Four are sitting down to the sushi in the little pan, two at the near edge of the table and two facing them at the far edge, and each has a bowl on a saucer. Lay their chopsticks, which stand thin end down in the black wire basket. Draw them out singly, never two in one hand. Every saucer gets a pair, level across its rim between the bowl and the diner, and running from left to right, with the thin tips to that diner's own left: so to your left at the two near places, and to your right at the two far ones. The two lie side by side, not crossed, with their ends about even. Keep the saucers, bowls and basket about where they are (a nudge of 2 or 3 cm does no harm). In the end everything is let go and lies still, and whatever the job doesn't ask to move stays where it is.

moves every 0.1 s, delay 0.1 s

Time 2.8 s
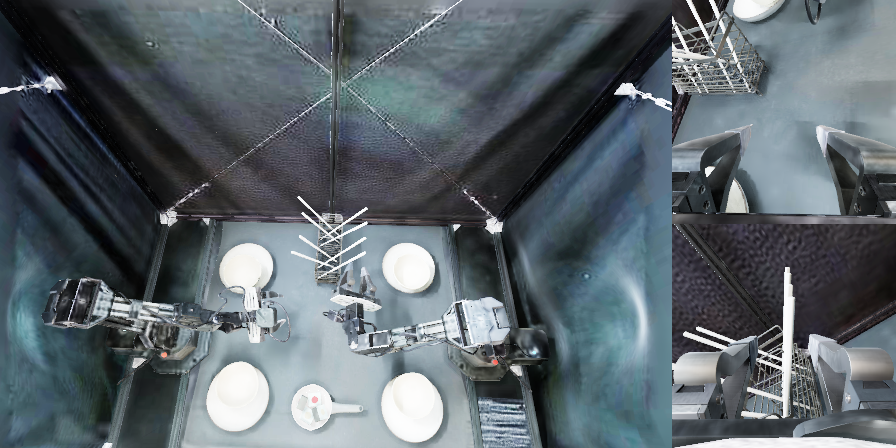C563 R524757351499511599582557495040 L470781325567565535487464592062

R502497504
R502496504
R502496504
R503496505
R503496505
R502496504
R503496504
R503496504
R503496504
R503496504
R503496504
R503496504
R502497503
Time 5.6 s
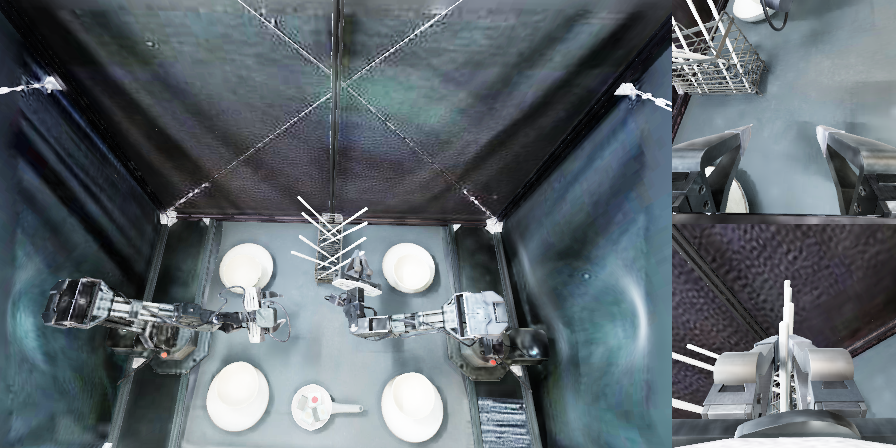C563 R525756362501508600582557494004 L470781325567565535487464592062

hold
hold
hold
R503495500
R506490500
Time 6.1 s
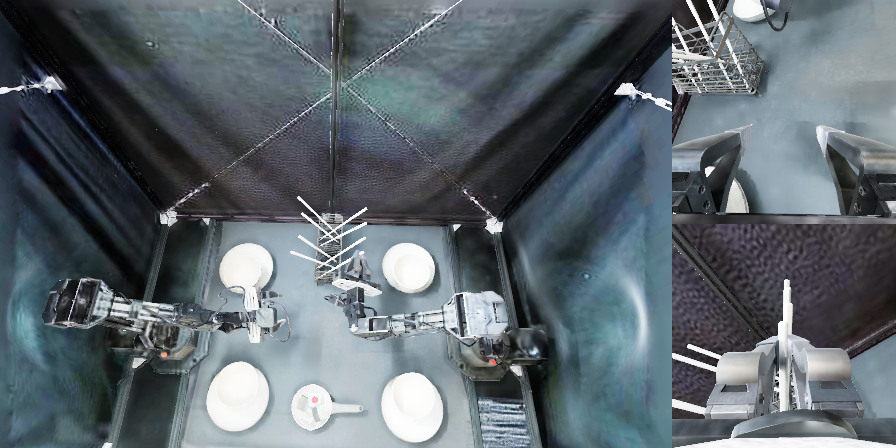C563 R525756362501508600581558495003 L470781325567565535487464592062

R510483500
R513477500
R516467501
R520459502500501499498
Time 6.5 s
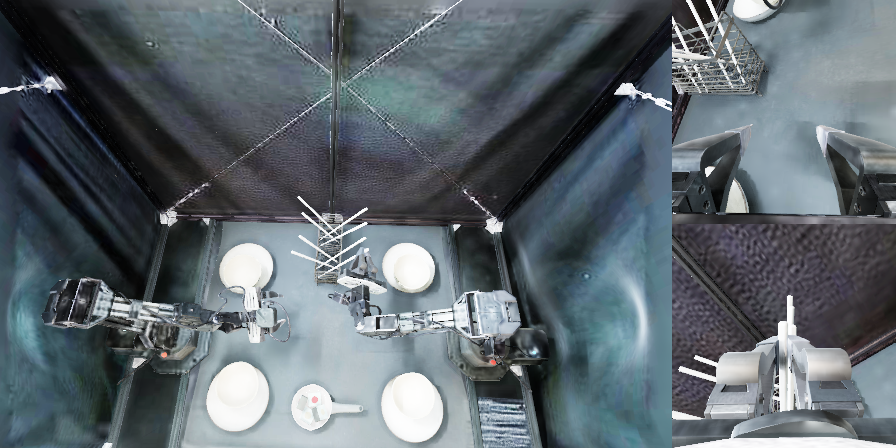C563 R529749362500508600580559495003 L470781325567565535487464592062

R522453502
R522451502499500499498
R519454502
R516457501
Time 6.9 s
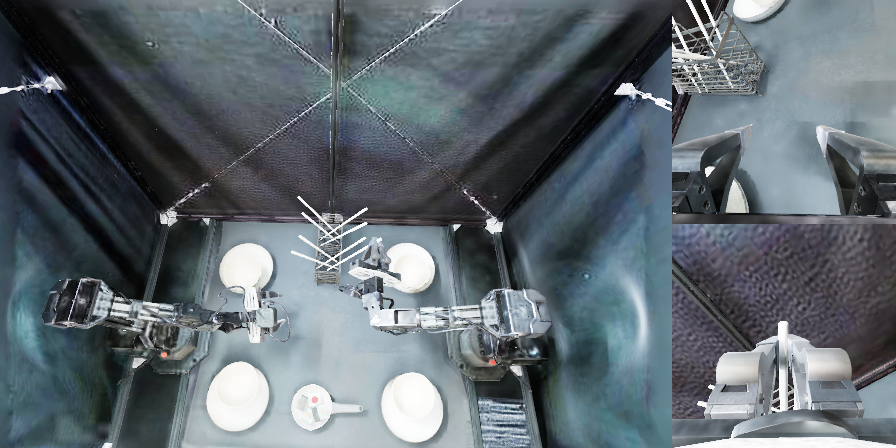C563 R536733363500508600581558495003 L470781325567565535487464592062

R509468500
R505476500499500500498
R501488500
R499494501
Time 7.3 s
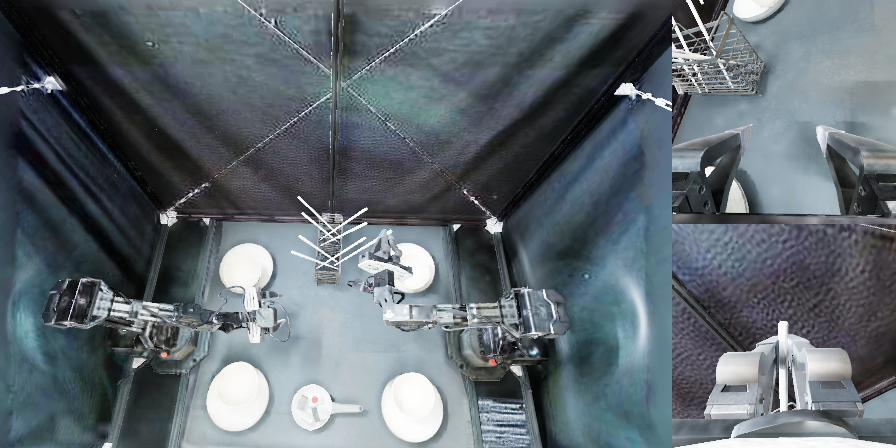C563 R540723363500509600582558495003 L470781325567565535487464592062

R498498501
R498498501
R497499500
R497499500
R497499500
R497499500
R497499500
R498499500
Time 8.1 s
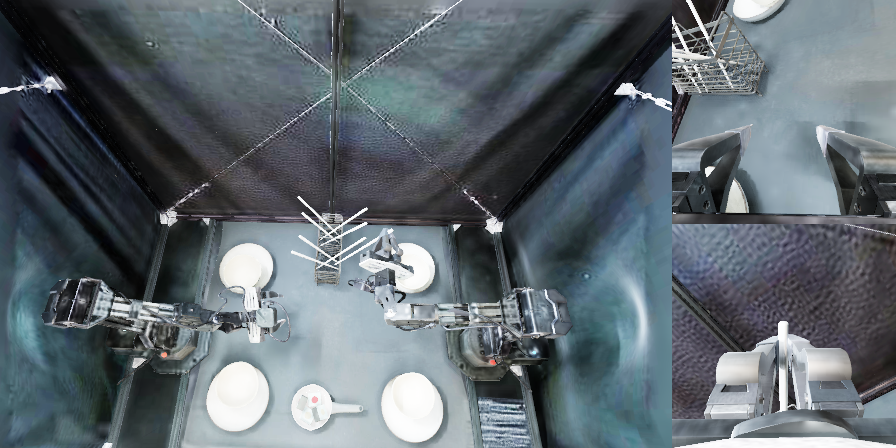C563 R541721363500509600581558495003 L470781325567565535487464592062

R497500500
R497500500
R498500500
R498500500
R498500500
R499504495498499502498 L501499502503501501495
R500508489496499504498 L503497504506502502495
R506521468488498511498 L507493509516504507493
R511534449481497517498 L512488513525506511495
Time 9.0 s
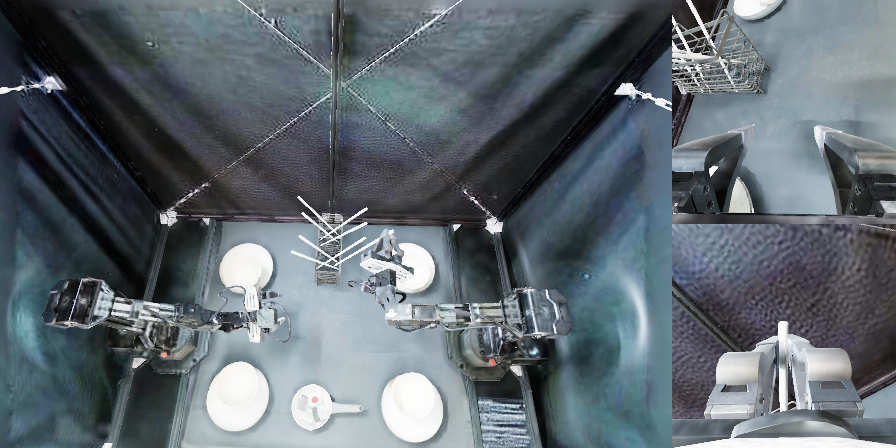C563 R542723361500513599579561492003 L470781327566565538490458590057

R515543435475497519498 L514483515530507514493
R518547430472497517498 L514480516532507516495
R521548428471498514498 L513478517532506517492
R522548427470498512498 L512476516532505518494
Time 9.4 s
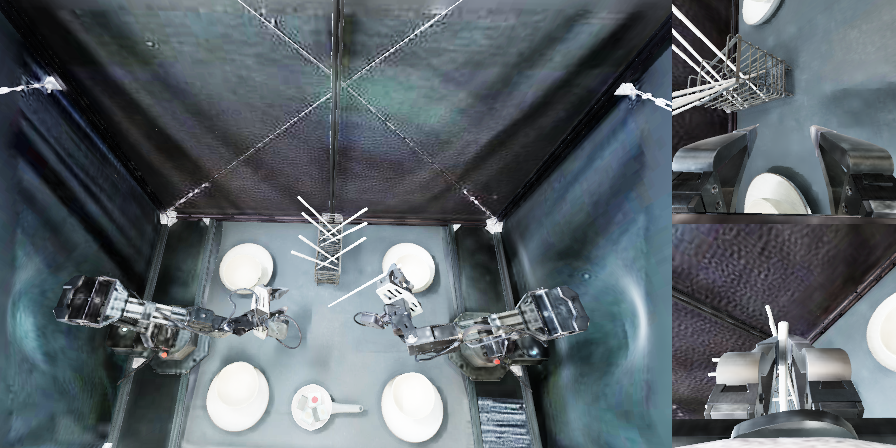C563 R547736339491541591562574473003 L473777332558560555510428568048

R523548426471498508498 L511475515531504519493
R525548426471498506498 L510475514530503520495
R528549425473498502498 L509475513529501521500
R530548425475498500498 L508474513529500521500
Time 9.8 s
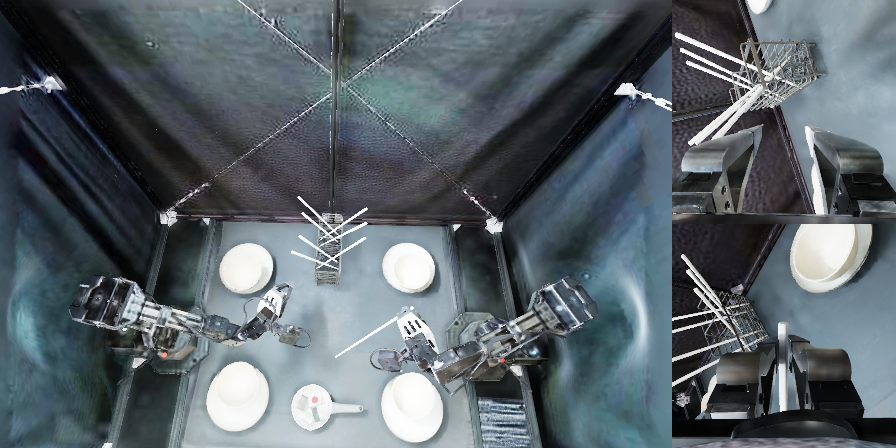C563 R554749317483566574553569451003 L476772337549550571532414539041

R533546425477496498498 L508473511528498522500
R534544425478493496498 L507473510528497523500
R536542425478492495498 L506473509526495523500
R538541425478491495498 L505472509525494523500
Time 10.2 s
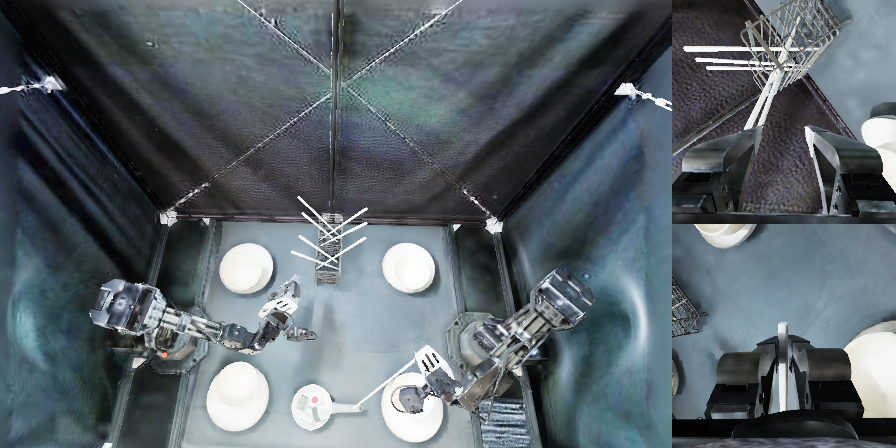C563 R565764291480584550554552434003 L478765342534535587559420509040

R540542426477497495498 L505473511523493522500
R542544428477504494498 L505475513521492520500
R541546438478519492498 L505482519514494512500
R540547446479531490498 L505489524507496505500
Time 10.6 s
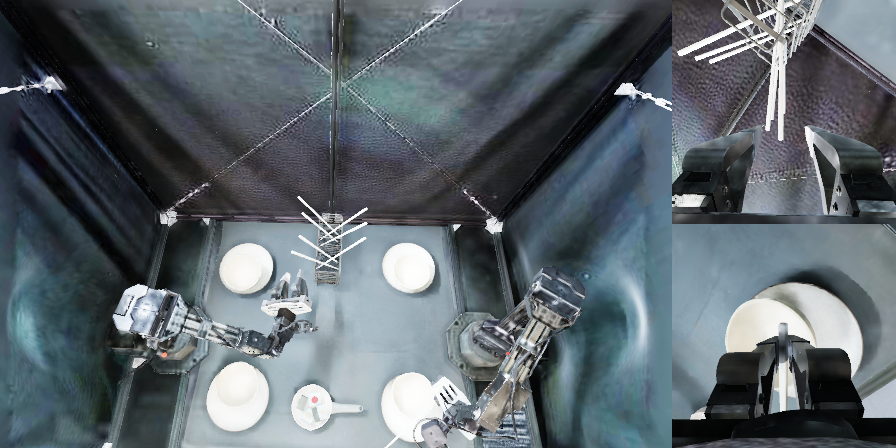C563 R579778262483597519555526421003 L480759346519515597583444493040

R533544460484538490498 L503492521503498500500
R528540470488540490498 L503493513
R520535481493530491498 L502493505
R515533489496521493498 L502493502
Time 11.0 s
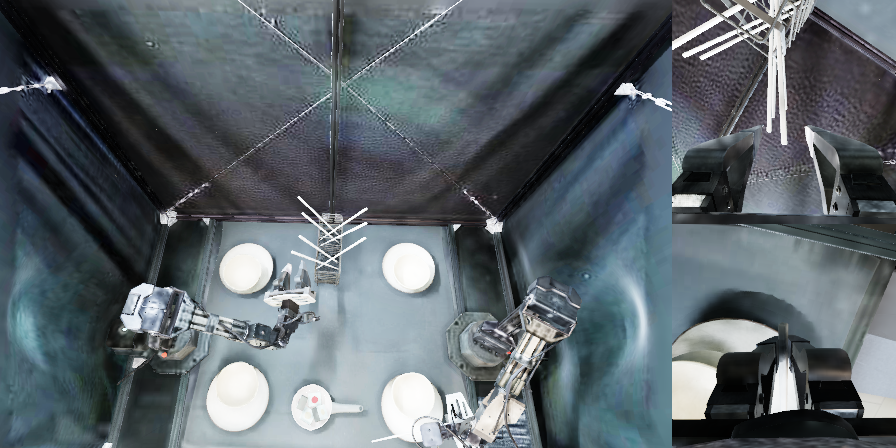C563 R588791248497600503514503401003 L480758352516512598585448493040

R510525495499511495498 L501493502
R507518499501504497498 L501493502
R505512501 L501492502
R505509502 L500494502
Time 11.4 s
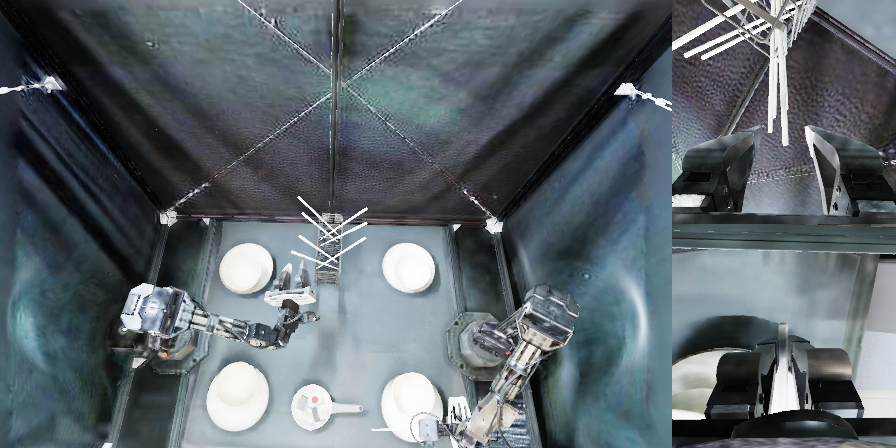C563 R590797245501600499501499400003 L480758352516512598585448492040

R505507502 L501494501
R505506502 L500494501
R505506502 L500494501
R505506502 L500494501
R505506502 L500494501
R505506502 L500494501
R505506502 L500495501
R504505501 L500495501
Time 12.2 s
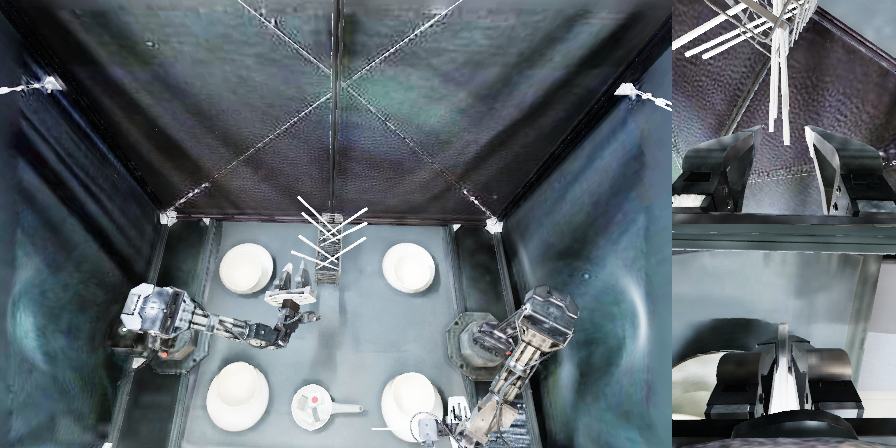C563 R590798245501600500500500400003 L481757352516512598585447492040

R503503500 L500496501
R502502500 L499497501
R502501500 L499497501
L499497501
L499497500
L499498500
L499497500
L499497500
L499498500
L499498501
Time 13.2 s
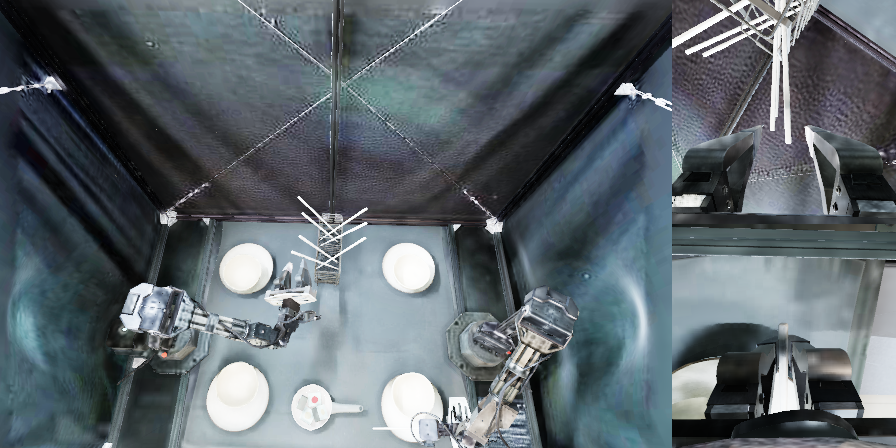C563 R591799246502600501500501400003 L481757353516511598584447492040

L499498501
L500498500
L499498500
R499504502 L500498506
R498507504 L501498513
R498508505 L502499518
R497507505499500500498 L502500521
R497505504 L503500516
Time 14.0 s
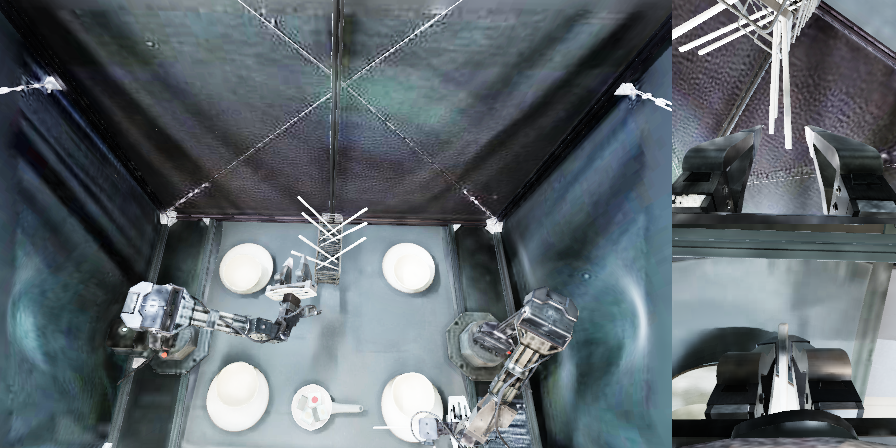C563 R591801246502600501501501400003 L481757357516511598584447492040

R497503503 L503500511
R497502502500500500514 L503501505500500499460
R498501501500500500510 L502502502500500500460
R498500502500500500506 L501502500500500500475
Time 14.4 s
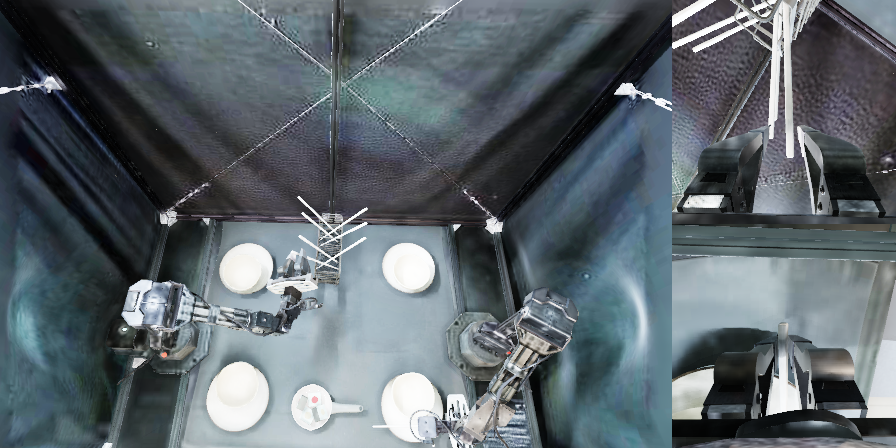C563 R591802247502600501501500400009 L481756361516511598584446493015

R497500502 L501502500500500500495
R498500501 L501503500
R497500501 L501503500
R497500501 L501503500
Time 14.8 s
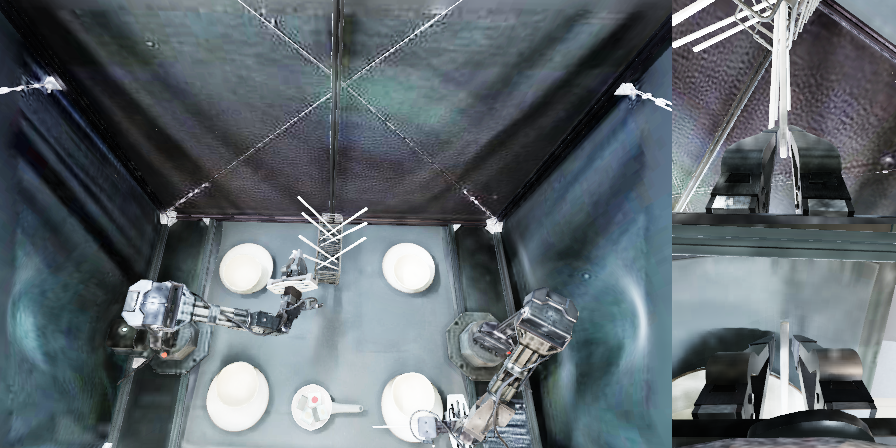C563 R591802247502600501502501400013 L482756361516511598584446493003

R496492498498501501500 L498499499
R495485496 L495495498
R495473496 L490485497
R494464495498500502500 L486479497
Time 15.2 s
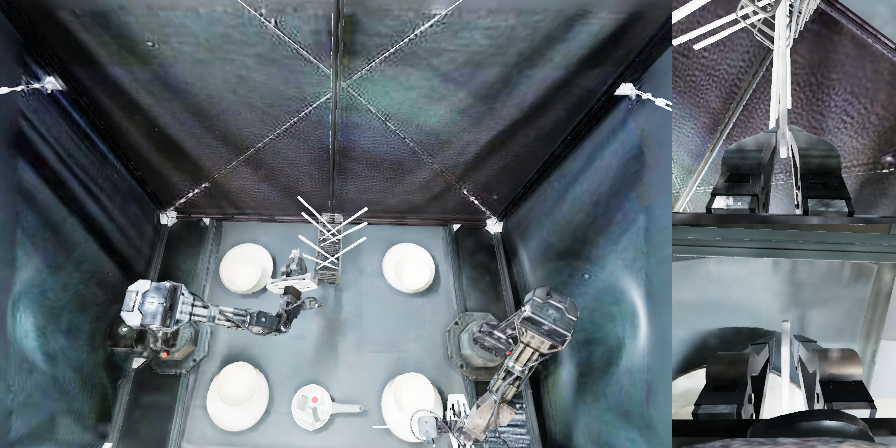C563 R591800247503600501502501400013 L481754361516511598584446493003

R495458496497500502507 L482469496
R495456496498500502507 L480461495
R495461497498501501516 L479455494
R495465496498501501513 L480453493
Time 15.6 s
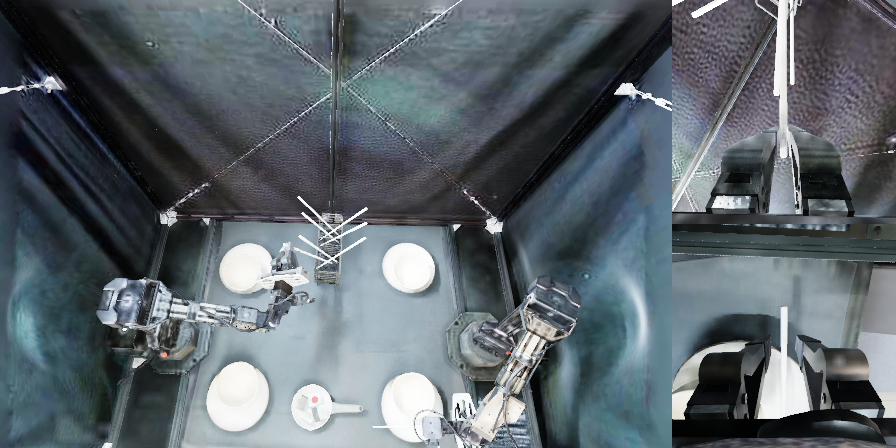C563 R591788247502600500502500400022 L475742361515511598584446493003

R495475497498501501515 L483454494
R495482496498501502509 L486456494
R496488497498501501505 L492467495
R496491497 L496477496
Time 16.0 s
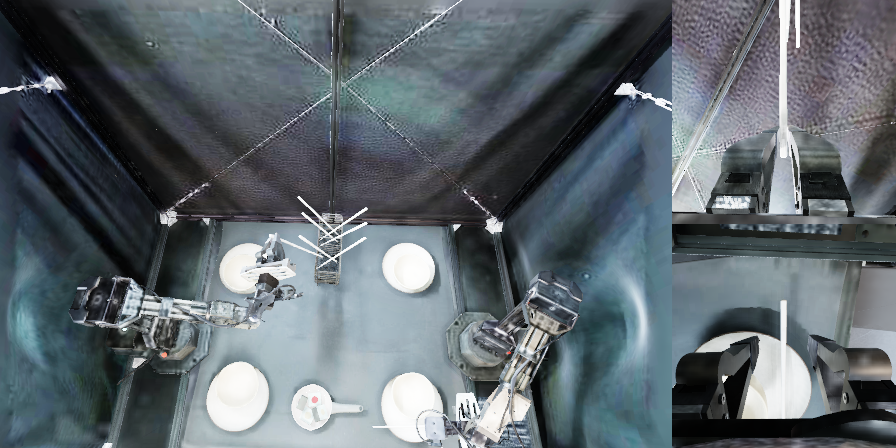C563 R591781247502600500502500400039 L468725360515511598584447493003

R496493496 L500489496
R495494496 L503496496
R495494497 L505500496
R495494497 L505500497
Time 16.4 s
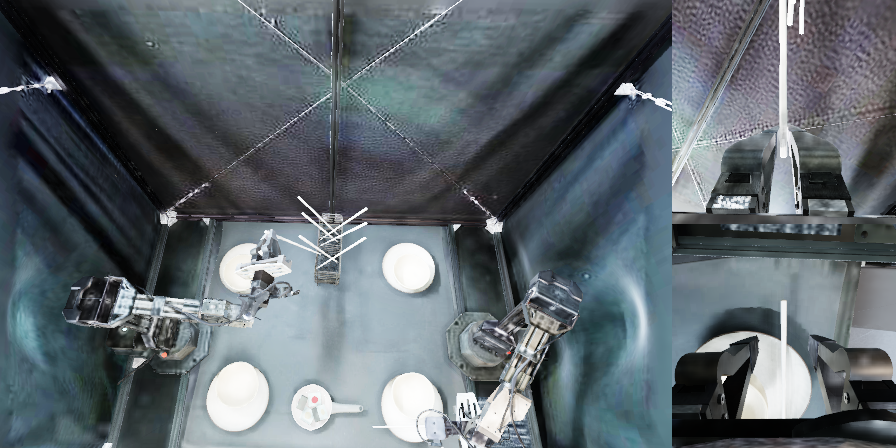C563 R591781247503600500502500400040 L467721360515511598584446493003

R495494497 L504501497
R495494497 L504501497
R495494497 L504501497
R495494497 L504501497
R495494497 L504501497
R495494497 L504501497
R495494497 L503501498
R495494497 L503501499
R495494497 L502501499
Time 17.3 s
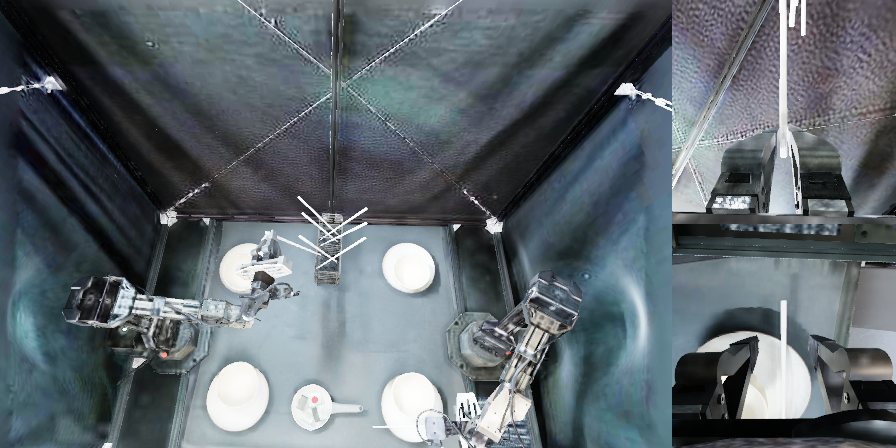C563 R591780247502600500502500400040 L467721359515511598584446493003

R496496498 L502501499
R498497499 L502502499
R499498499 L502501499
L502501499
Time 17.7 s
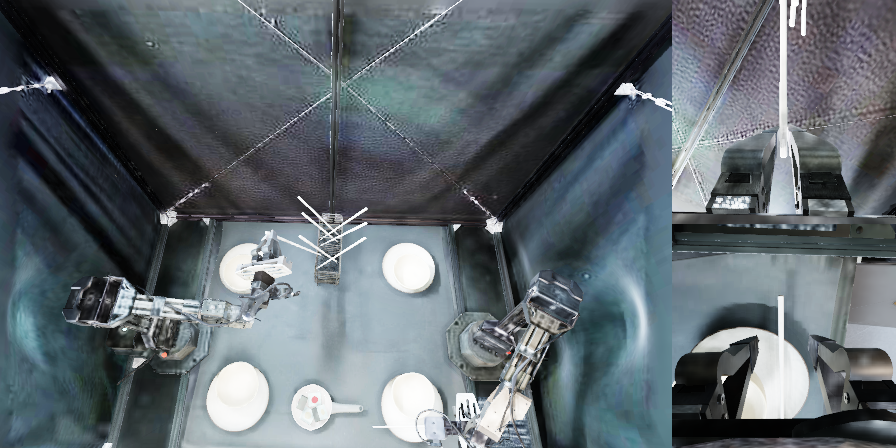C563 R590779246502600499501499400040 L467721359516511598584446493003

L502501499
L502501499
L502501499
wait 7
R497500505501499501500 L502503496498502501498
R493499509503497502500 L503504491495503501498
R482498525508494505500 L507511473487508502498
R472496540512491507500 L510516457480513503498
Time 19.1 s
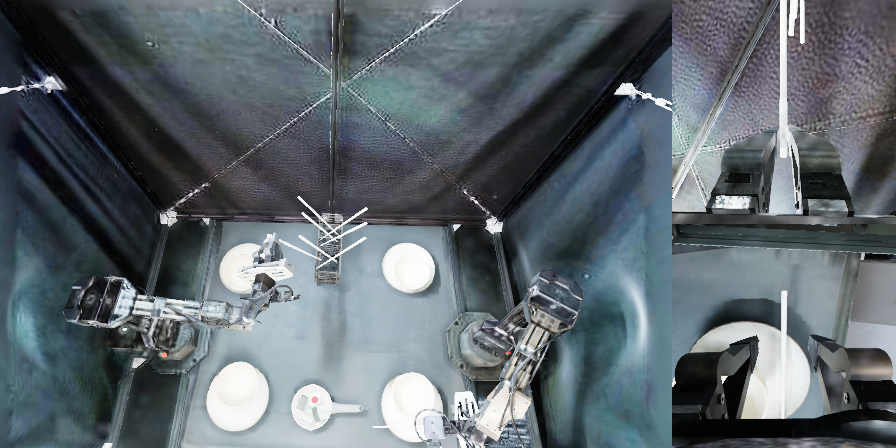C563 R588779248500600501504501400040 L469723357518516597585448493003

R466494552516490507500 L512523445478516509498
R464494558519490507500 L512529441479517515498
R465494560521490506500 L510533443485518525498
R466493560522490505500 L508536445490519533498
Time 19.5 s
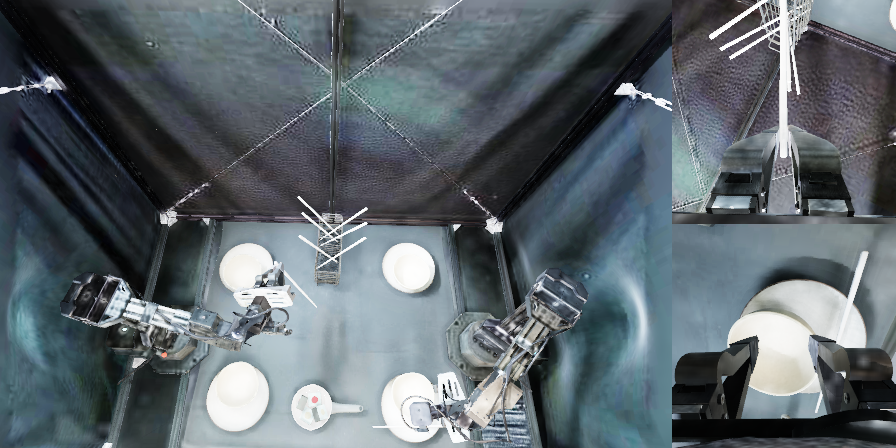C563 R576776265489598518516520403040 L473731338531542585590460487003

R467493561523491503500 L506537450496520539498
R467493562523492502500 L504535454500522541498
R468493562524492500500 L503532458503523542498
R469492562525491499500 L502530460505524542498
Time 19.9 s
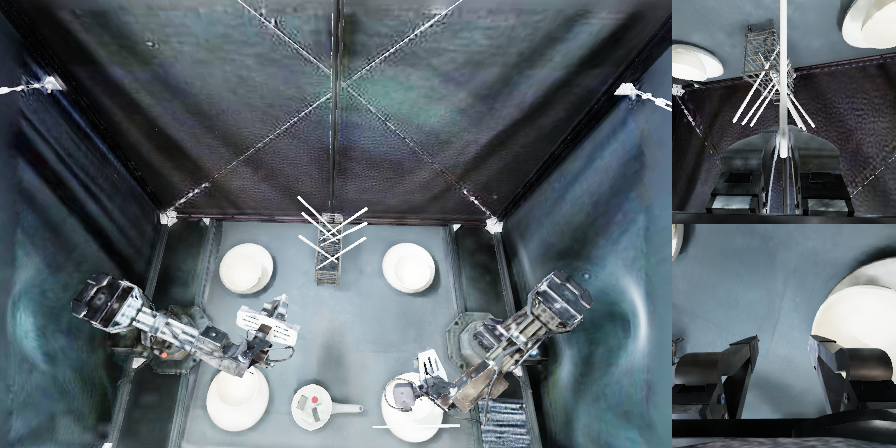C563 R563772286480589540526544414040 L475743320528559576592505462003

R471491561526490497500 L500529459503525543498
R471490561526490495500 L498529456501525543498
R472489561527490493500 L495532451495523540498
R473488560527490492500 L493535447490520538498
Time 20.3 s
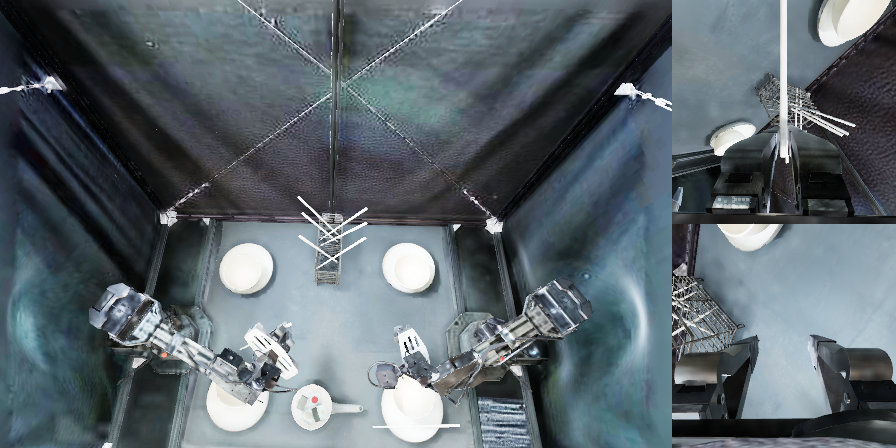C563 R551768307476575562538566435040 L475754305517569571560550437003

R473487559527490490500 L491537441482513532498
R473487559526490488500 L489538439477505528498
R474486559526489485500 L489537437472497522498
R473484557526489484500 L489536436471492518498
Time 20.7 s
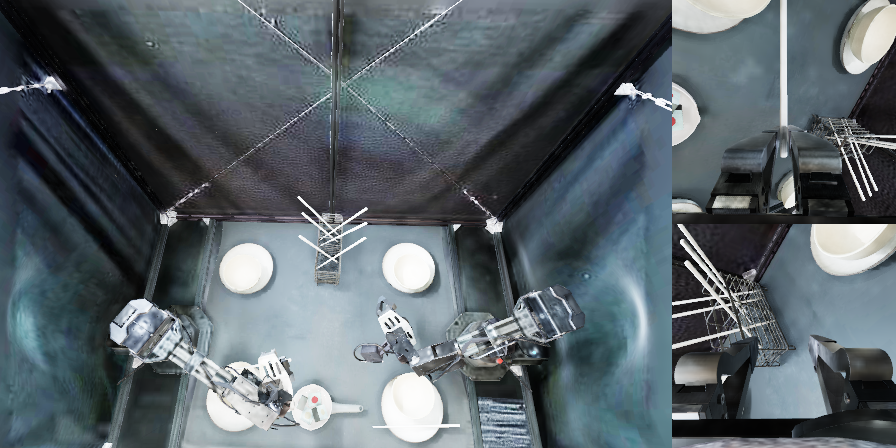C563 R542763328475555580555576465040 L473767284497585552530551419003

R472482556526489483500 L488539436473493516498
R472482555526489482500 L488542437475495515498
R475484553523491483500 L484546450483508514498
R477487550520492484500 L480548461489521511498
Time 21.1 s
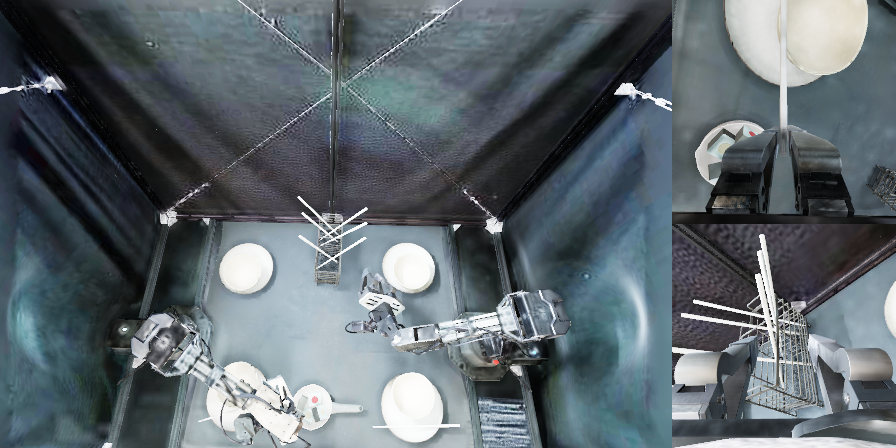C563 R534757346474536589572569493040 L470779265479594527528532410003

R482494540513495490500 L481542475495522508498
R487500532507497495500 L483536487498516506498
R491502518503498498500 L489522497499507503498
R495500510 L493512502
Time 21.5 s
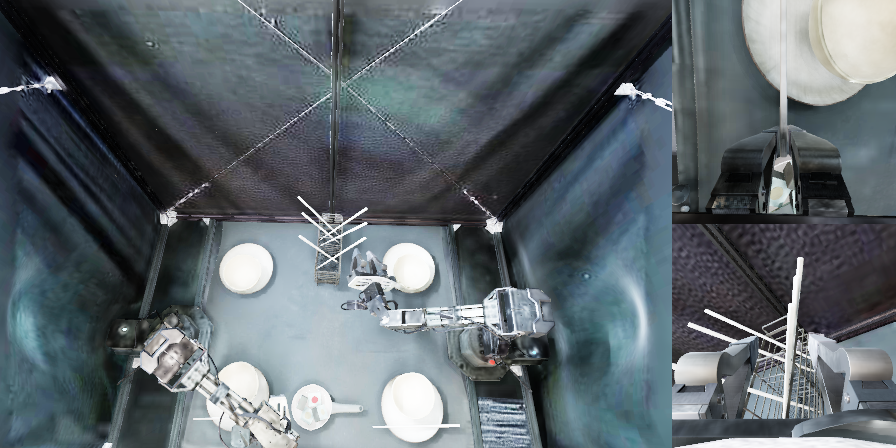C563 R527755362472524593581558509040 L466794254476594524503526403003

R497500503 L494505502
R498500501 L494502503
L494501503
L494500503
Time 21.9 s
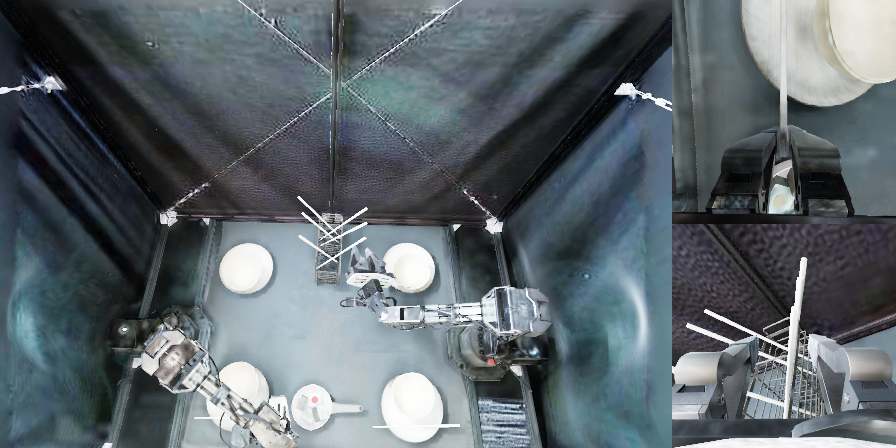C563 R526755364472524593581557510040 L465798254476594524502525403003

L494499503
L494499503
L494500503
L495500502
L495499502
L496499502
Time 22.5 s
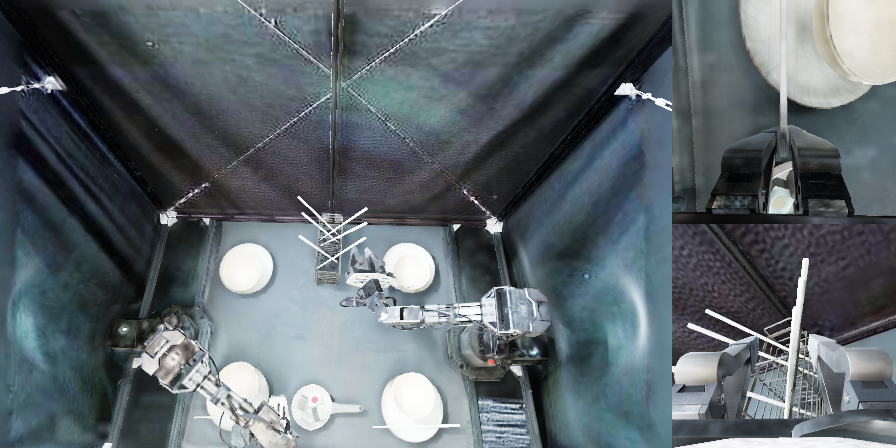C563 R526755364471524593581557511040 L465798254476594524502526403003

L496499502
L496499502
L497498501
L498497500
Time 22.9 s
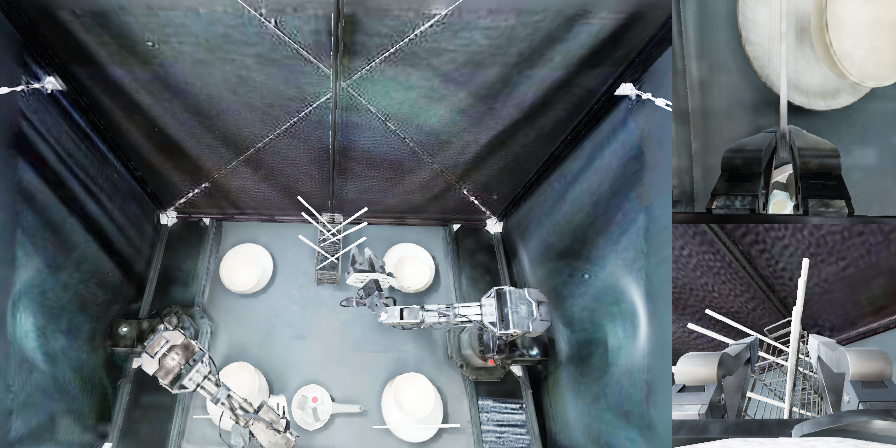C563 R526755364471523593581557511040 L464798254475594525501526403003

L499497500
L499497500
L500497500
L501496499
L500497499
L501496499
L501496499
L501496499
L501496499
R498501506 L501499501
R497503512 L501502502
R496505518 L501503503
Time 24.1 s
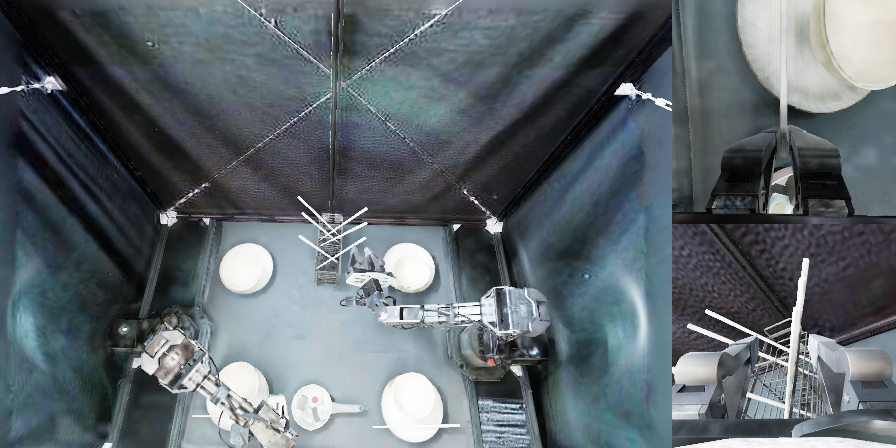C563 R526755365471523593581557511040 L464798255475593525501526403003

R494505519 L501504505
R494503515 L502503504
R495503511 L502502503499499500498
R497501505500499501460 L502501503500499500514
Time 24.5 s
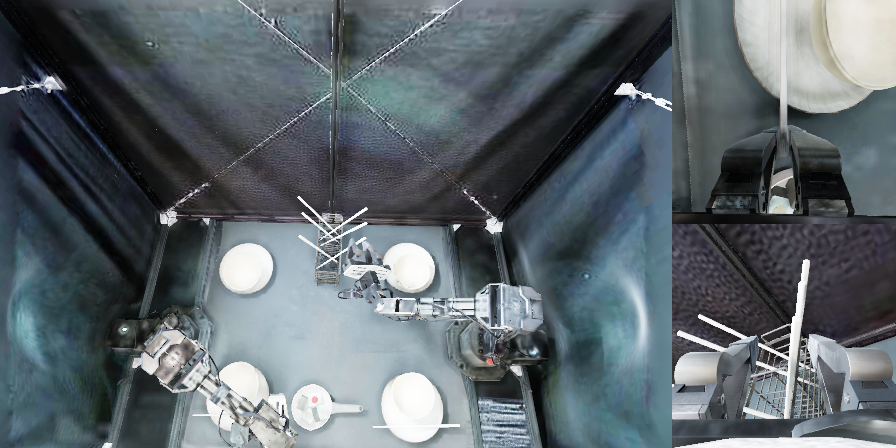C563 R525757371472523593582557510040 L464799255475594524501525403003

R498500502500500501460 L501501503500499501510
R499500501500500500475 L501501503500499501506
R499500500500500500495 L501500502
R499500500501500500495 L501501502
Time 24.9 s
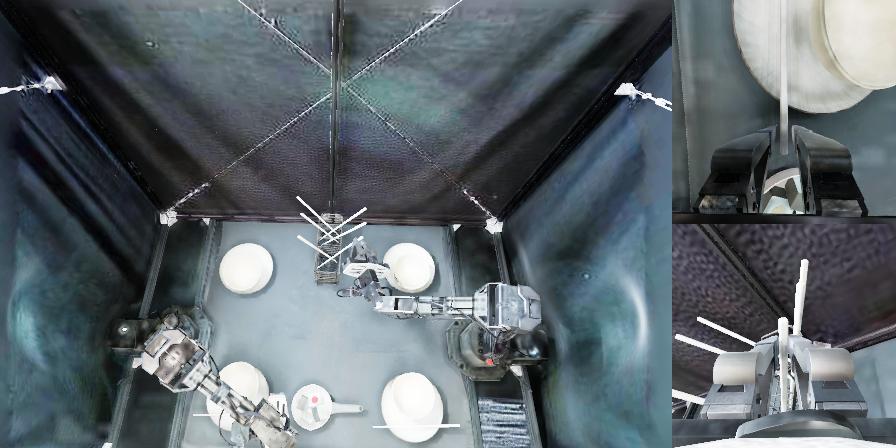C563 R524757372472523593581558510006 L464799255474594524501525403013

R499500500500500500495 L501501502
R503496500 L503494500500499499500
R507491500 L505486497499500498500
R512481501 L507474495
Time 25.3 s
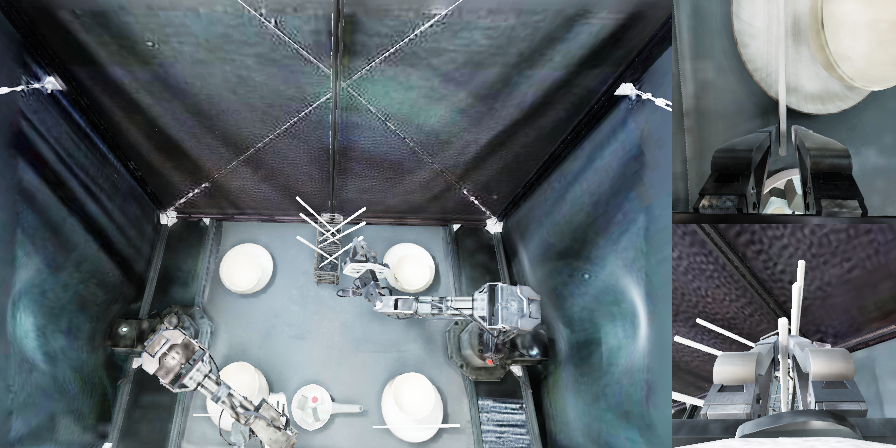C563 R524757372472523593581558510006 L464799255474593524500525403013

R516474502 L509465493
R521464503 L509460493499499498507
R523457503 L509458494499500499507
R525450503 L507462494499500499516
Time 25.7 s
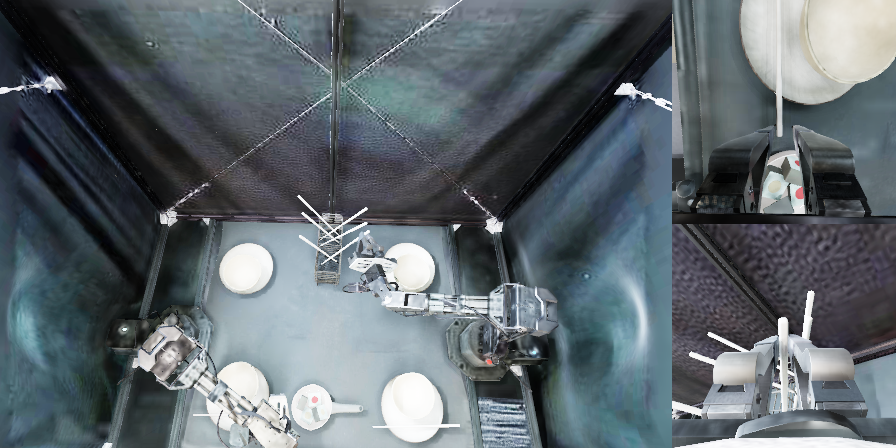C563 R529747373472523593581557511006 L466788254474594524501525403017

R525445503 L506467494499500498513
R521445504 L505477495499500498515
R517447503 L504484496499500499509
R512461502 L503490497499500499505
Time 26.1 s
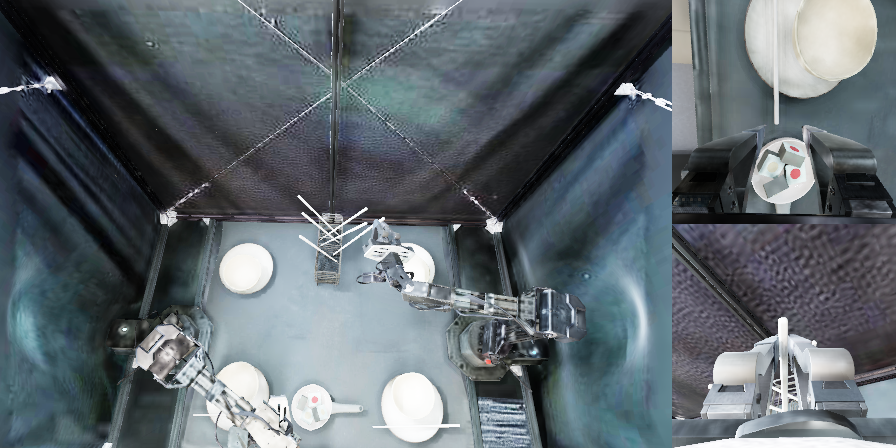C563 R537729374472523593582556510006 L467779253474594524501525403036

R508471501 L503493497
R503484500 L503496498
R500492500 L503497498
R500496500 L502497498
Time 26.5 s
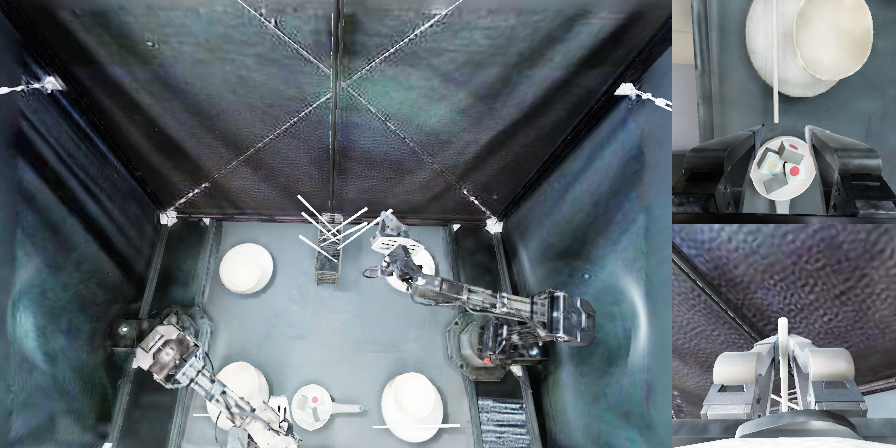C563 R540720375472523593581557510006 L467778253474594524501525403039

R499497500 L503497498
R500497500 L503497498
R500497500 L503497498
R500496500 L503497498
R499497500 L503497498
R499496500 L503497498
R499497500 L503497498
R500498500 L502498499
R500497500
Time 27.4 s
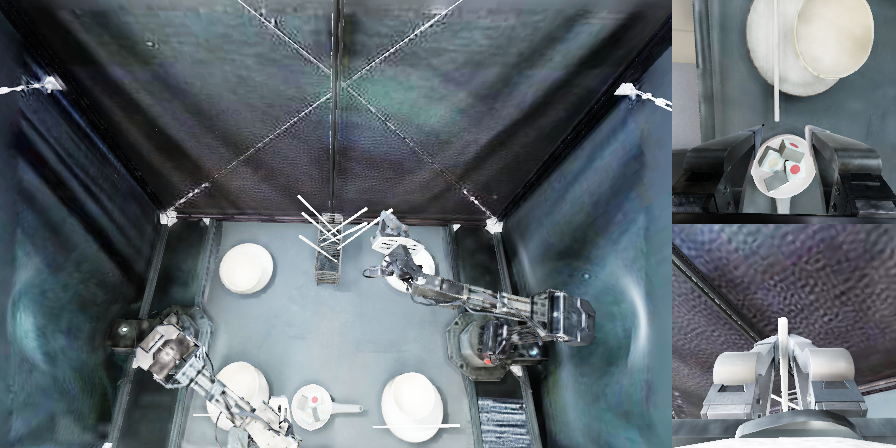C563 R540720375472523593581558510006 L468777252475594524501525403039

R499497500
R500498500
R499497500
R500500495498500503495
R501502490496500506495
R502512471487503516495
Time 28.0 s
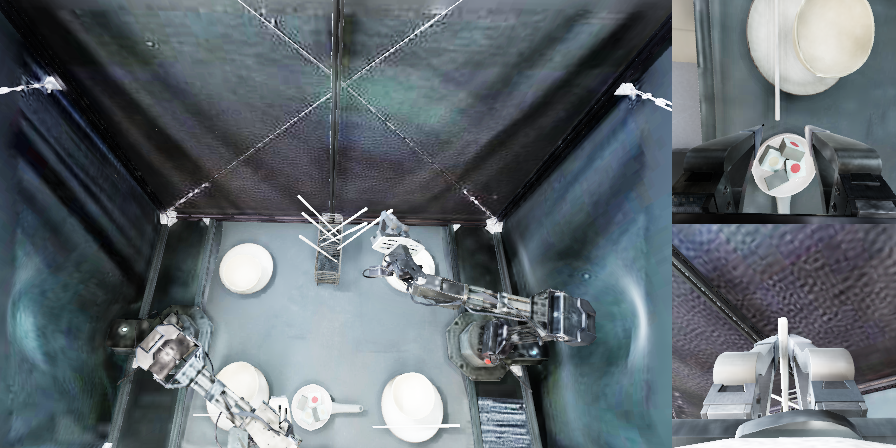C563 R541720374472524593580559508006 L468777252475594523501524403039

R502524453479505524495
R504534437474506527495 L501498505502497499500
R506540431472507525495 L503497510503494498500
R509543428472507520495 L508491531509483495500
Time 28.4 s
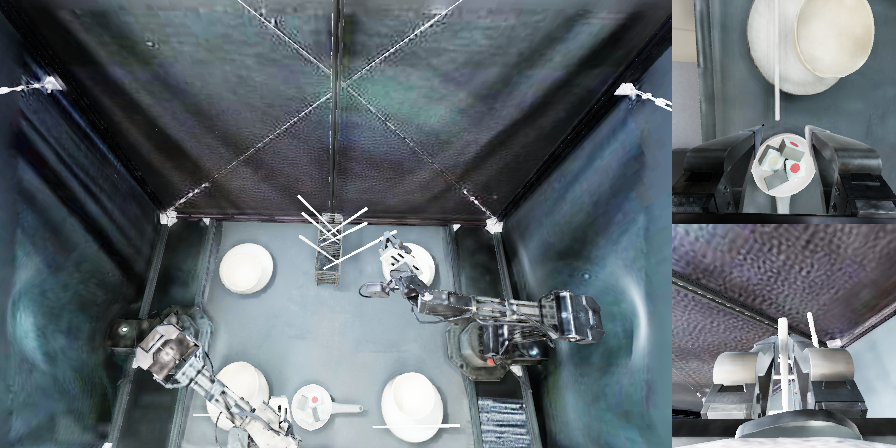C563 R542728359471538588558580485006 L468777252475594523502525403039

R511545426473507516495 L513486551514473492500
R514545425475505511495 L515484567518467490500
R515545425476504508495 L514484572519465489500
R518544425478502506495 L512484573520464487500
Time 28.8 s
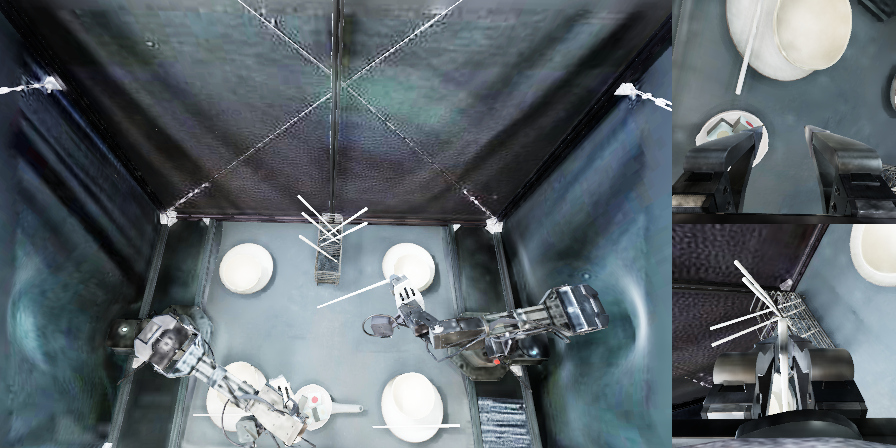C563 R546742333468559574537580453006 L473771268478593530536537414039

R521542426478501505495 L511484572520464486500
R524541425479500504495 L511483572519465484500
R526540426479499503495 L511483571519465483500
R529539426479497502495 L510483571519465482500
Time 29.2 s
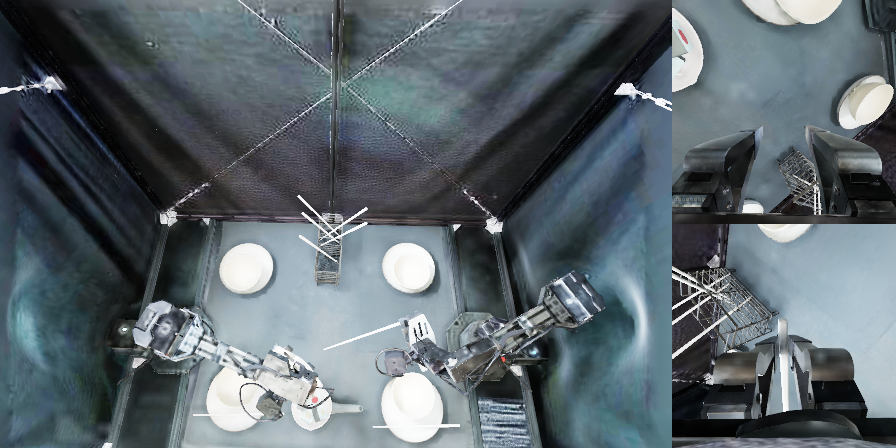C563 R553756307464574557528567431006 L478765292480589541576541449039

R531537427479496501495 L509483571519466481500
R533536427478496501495 L508482571519468480500
R535536427479496500495 L508482571519469479500
R538537429479498498495 L508481571519470477500
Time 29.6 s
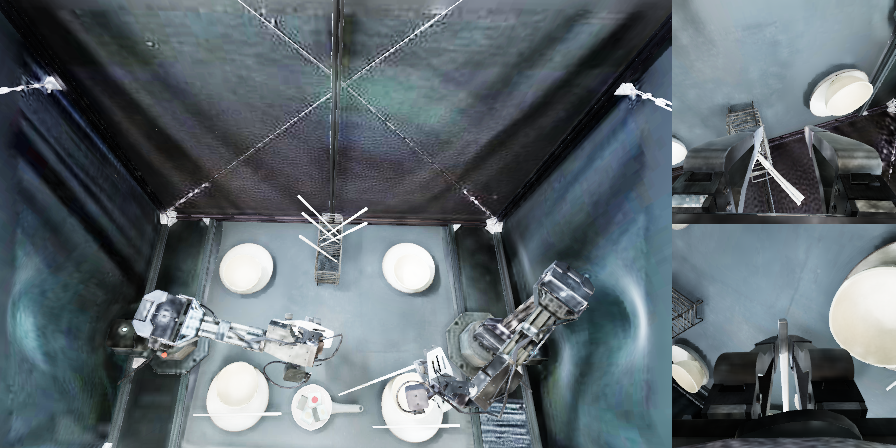C563 R563767281460585534526546415006 L483758316482583552597525495039

R540538430480500497495 L509480571519470476500
R542540434480507495495 L509479571520472474500
R544543438480512493495 L509478572520473474500
R542543447483517491495 L508480568519477475500
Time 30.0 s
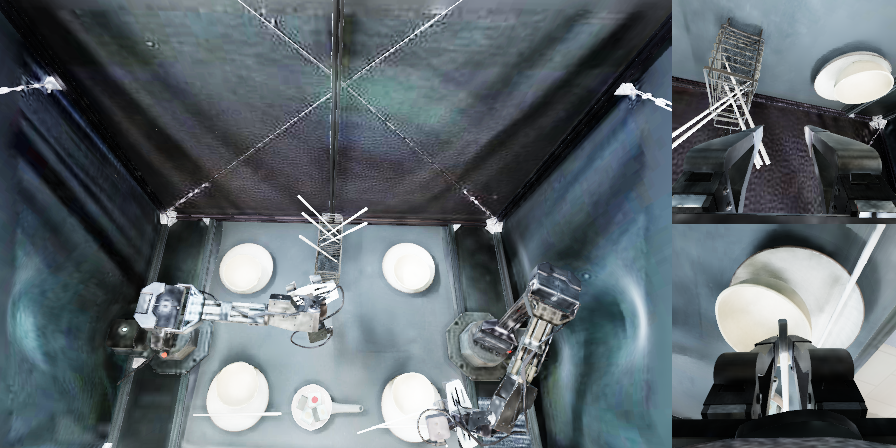C563 R575778259462592515522524405006 L485752337484577562596497529039

R541542454485520490495 L507483566518480477500
R531538469490515492495 L503496552513487485500
R521533480493510495495 L501508540508493493500
R512524492498504497495 L500513524504497498500
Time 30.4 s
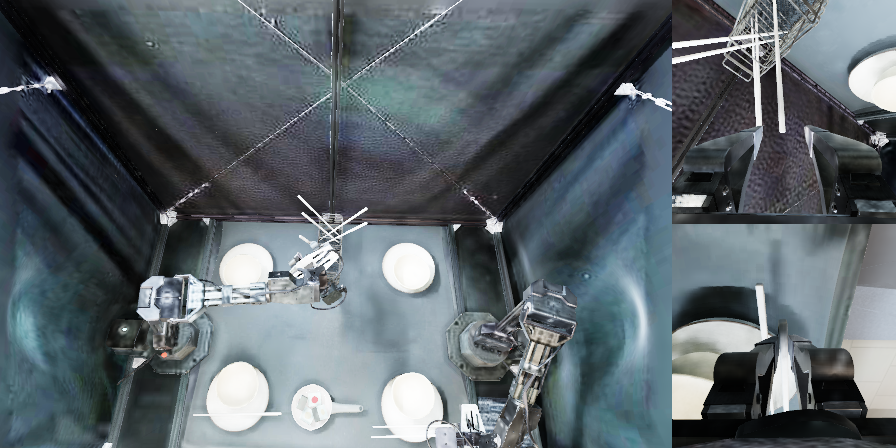C563 R587791242474596503499503400006 L488746358487568573580464548039

R508516498 L500514514
R506510501 L500511508
R505508502 L500510505
R505506502 L499509505
